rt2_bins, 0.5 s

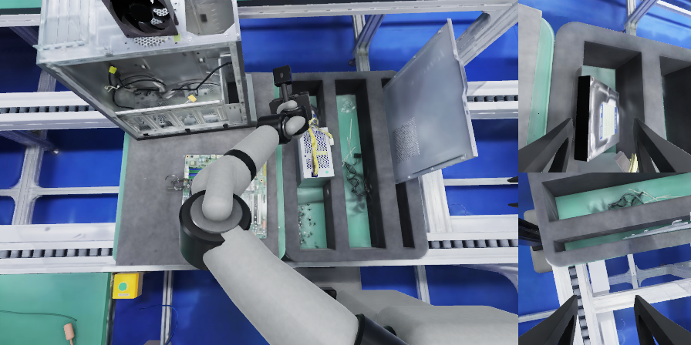R 290 -223 252, 7 41 -91, 98 -17 0, 46. L 579 172 78, 64 -28 -72, 1 -93 38, 49. Base. Camera 211 272 770, 23 1 -97, -1 -100 -1

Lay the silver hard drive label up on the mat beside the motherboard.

0 128 128 128 128 128 128 124 151 129 104 128 134 124 114 128 128 128
